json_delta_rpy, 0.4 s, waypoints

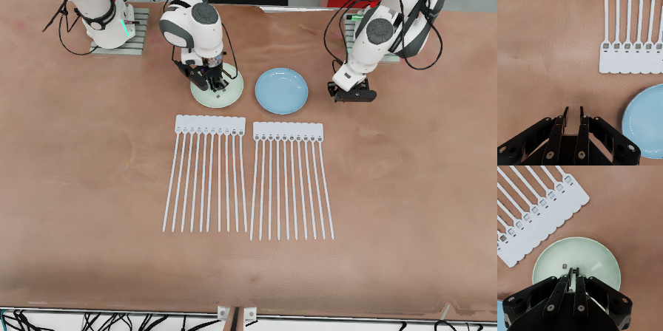R 229 -106 31, 1 -3 -100, -67 -74 1, 11. L 269 359 41, -1 0 -100, -1 -100 0, 27. Camera 860 20 1022, -31 1 -95, -2 100 1

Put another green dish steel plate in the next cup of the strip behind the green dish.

{"right": {"position": {"x": 112.5, "y": 35.3, "z": 24.8}, "rotation": {"roll": 1.7, "pitch": 1.0, "yaw": 29.7}}, "left": {"grip": 0.30}}
